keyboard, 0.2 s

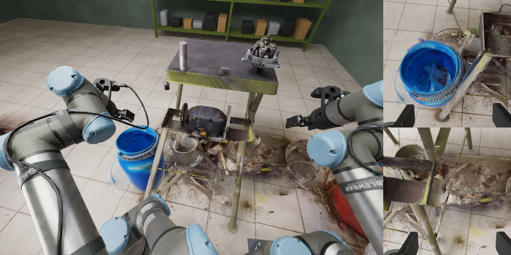R 434 480 457, -3 86 50, 100 6 -3, 88. L -283 495 499, 6 87 49, 99 -1 -11, 88. Camera 1331, 2 73 68, 100 -2 0

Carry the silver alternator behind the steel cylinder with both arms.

R> a25 r41 w43 i5 q6 j5
